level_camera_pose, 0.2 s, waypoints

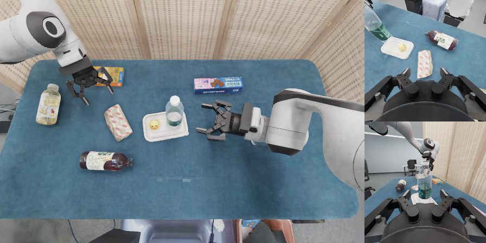R 69 617 247, -96 12 25, 25 0 97, 85. L -304 634 331, 29 82 -50, -87 0 -50, 85. Camera 760, 1 94 35, 100 -1 0
R517654312404512525525500597085 L424659333529582450413500450085

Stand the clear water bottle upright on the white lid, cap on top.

R520653311404513525525500597085
